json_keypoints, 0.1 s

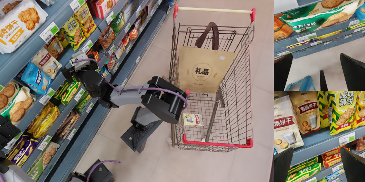R 370 -129 110, 99 -15 8, -15 -99 -2, 86. L 271 225 181, 81 -1 -59, -1 -100 1, 87. Camera -125 2 744, 30 -31 -90, -72 -70 1
{"right": {"points": [251.5, -111.1, 100.7, 377.8, -76.9, 111.0, 361.6, -182.0, 109.0]}, "left": {"points": [173.7, 226.3, 251.3, 270.7, 171.5, 181.6, 271.3, 278.5, 180.5]}}

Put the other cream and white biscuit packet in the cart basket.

{"right": {"points": [270.9, -86.5, 89.6, 393.2, -39.6, 99.8, 387.3, -146.5, 100.0]}, "left": {"points": [173.7, 226.3, 251.4, 270.8, 171.5, 181.8, 271.4, 278.5, 180.7]}}
